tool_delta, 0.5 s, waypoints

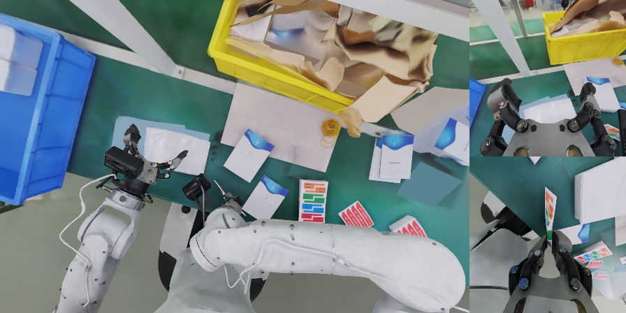R -27 684 -204, 0 100 1, 76 -1 65, 8. L -182 574 -10, 42 29 86, 90 1 -44, 120. Camera 782, -1 100 -10, 100 1 0

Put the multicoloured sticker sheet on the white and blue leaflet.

R422535489500500514497
